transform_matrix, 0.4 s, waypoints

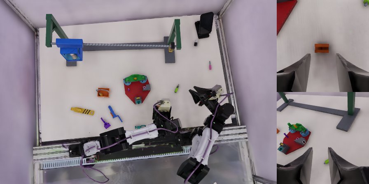R 250 -294 205, 85 53 -5, 50 -82 -26, 30. L 180 -130 46, 77 -10 -62, -13 -99 0, 44. Camera 40 21 1391, 19 -3 -98, -10 -99 1
right matrix: 0.178 0.503 0.846 0.250 -0.198 -0.823 0.532 -0.294 0.964 -0.262 -0.047 0.205; gripper: 0.030
left matrix: 0.620 -0.126 0.775 0.180 -0.075 -0.992 -0.101 -0.130 0.781 0.004 -0.624 0.046; gripper: 0.044

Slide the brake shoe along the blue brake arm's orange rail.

right matrix: 0.185 0.500 0.846 0.250 -0.203 -0.823 0.531 -0.293 0.961 -0.270 -0.051 0.204; gripper: 0.029
left matrix: 0.634 -0.139 0.761 0.194 -0.083 -0.990 -0.112 -0.130 0.769 0.008 -0.639 0.027
